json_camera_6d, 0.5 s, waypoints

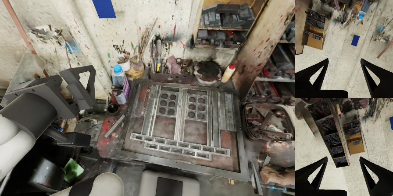R 339 12 218, 22 -61 77, -94 -34 0, 89. L -149 -44 293, 20 -65 74, -92 14 37, 89. Camera 735, -10 -50 -86
{"right": {"position": [0.339, 0.012, 0.218], "rotation": [-0.260, 0.721, 0.642, -0.941, -0.337, -0.002], "gripper": 0.089}, "left": {"position": [-0.149, -0.044, 0.293], "rotation": [0.342, 0.750, 0.566, -0.919, 0.142, 0.368], "gripper": 0.089}}

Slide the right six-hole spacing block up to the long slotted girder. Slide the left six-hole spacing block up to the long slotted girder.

{"right": {"position": [0.345, 0.023, 0.244], "rotation": [-0.281, 0.745, 0.605, -0.948, -0.312, -0.056], "gripper": 0.050}, "left": {"position": [-0.150, -0.034, 0.319], "rotation": [0.349, 0.777, 0.523, -0.898, 0.119, 0.423], "gripper": 0.050}}
